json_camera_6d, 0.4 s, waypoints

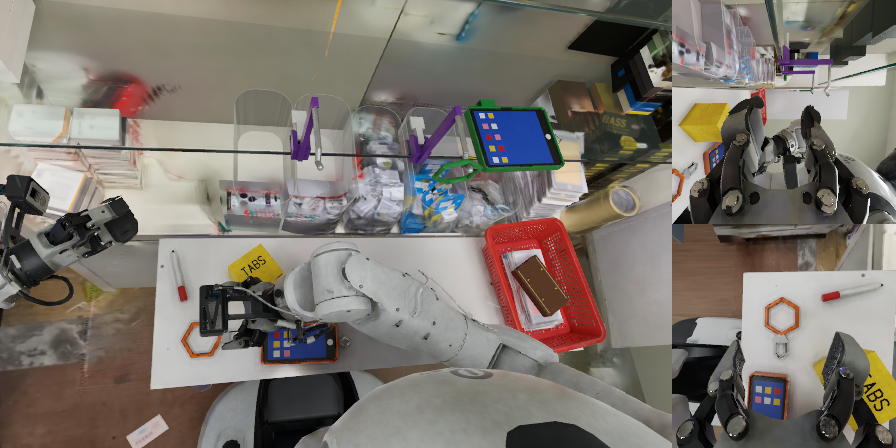R -189 164 701, -81 34 49, -14 -91 40, 88. L -314 -17 604, 76 -52 39, 22 -35 -91, 37. Camera 855, 22 -35 -91
{"right": {"position": [-0.189, 0.164, 0.701], "rotation": [-0.576, -0.251, -0.778, -0.139, -0.908, 0.396], "gripper": 0.088}, "left": {"position": [-0.314, -0.017, 0.604], "rotation": [-0.610, -0.779, 0.146, 0.224, -0.347, -0.911], "gripper": 0.037}}

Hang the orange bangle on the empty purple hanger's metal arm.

{"right": {"position": [-0.221, 0.188, 0.728], "rotation": [-0.675, -0.196, -0.712, -0.115, -0.924, 0.364], "gripper": 0.088}, "left": {"position": [-0.314, -0.017, 0.604], "rotation": [-0.611, -0.778, 0.147, 0.223, -0.348, -0.911], "gripper": 0.036}}
